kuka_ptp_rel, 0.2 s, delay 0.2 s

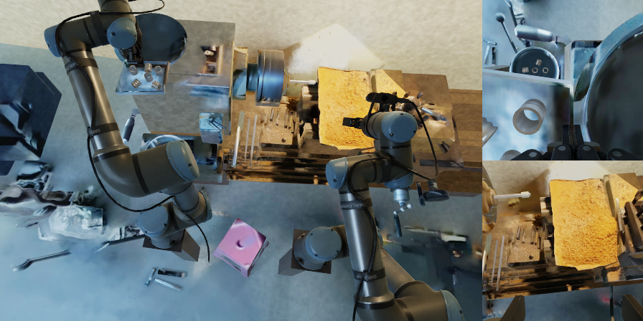R joints -73 -53 -110 -78 83 15, 371 -367 1294, 51 1 -86, 0 -100 -1, 88. L joints -63 -93 -65 -113 89 -69, 491 408 1335, 2 0 -100, 99 11 2, 4. Camera -218 -43 2305, 37 5 -93, 14 -99 0

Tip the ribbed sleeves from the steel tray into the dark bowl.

L: PTP_REL {A1 -0.68, A2 -2.99, A3 2.55, A4 5.32, A5 -1.44, A6 -1.12}
L: GRIP(0.0)
